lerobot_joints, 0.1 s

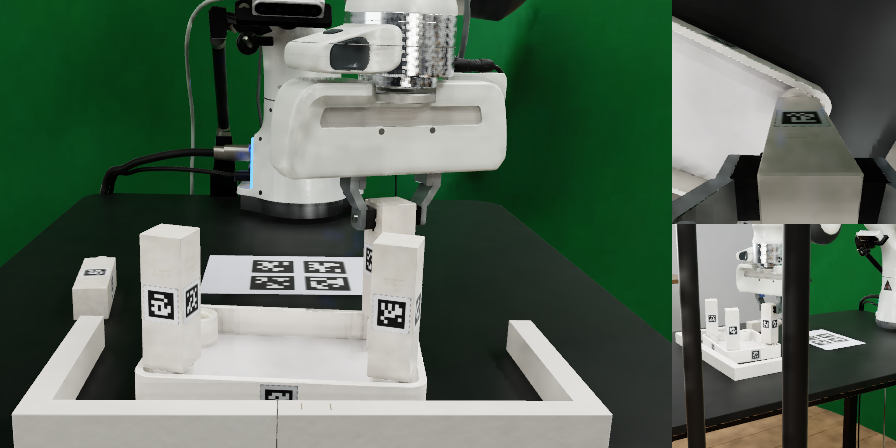R joints 23 19 -19 -133 11 152 23, 519 27 127, -1 0 -100, -27 96 0, 32. Camera 1151 -107 276, -96 14 -24, 13 99 3
{"j1.pos": 23.2, "j2.pos": 18.6, "j3.pos": -19.2, "j4.pos": -133.3, "j5.pos": 11.1, "j6.pos": 152.4, "j7.pos": 22.7, "grip.pos": 40}

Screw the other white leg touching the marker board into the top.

{"j1.pos": 30.6, "j2.pos": 21.0, "j3.pos": -25.9, "j4.pos": -132.0, "j5.pos": 15.8, "j6.pos": 152.0, "j7.pos": 59.4, "grip.pos": 39}
